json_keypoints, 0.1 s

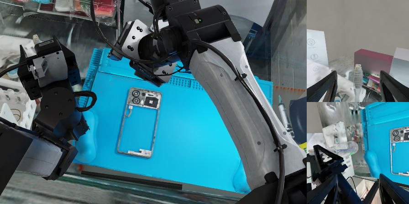R 414 47 221, 24 51 -83, -15 -82 -55, 59. L 442 221 184, 85 52 9, 52 -85 4, 61. Camera 0 3 852, 47 -2 -88, 12 -99 9
{"right": {"points": [384.9, -14.1, 320.7, 419.3, 79.7, 243.2, 407.8, 14.5, 199.7]}, "left": {"points": [340.2, 158.2, 173.9, 463.0, 186.7, 185.9, 420.8, 255.5, 182.5]}}

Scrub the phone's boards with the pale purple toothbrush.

{"right": {"points": [384.9, -14.1, 320.6, 419.4, 79.9, 243.4, 407.7, 14.2, 199.5]}, "left": {"points": [325.5, 148.9, 190.3, 448.7, 177.2, 199.2, 406.0, 246.7, 195.2]}}
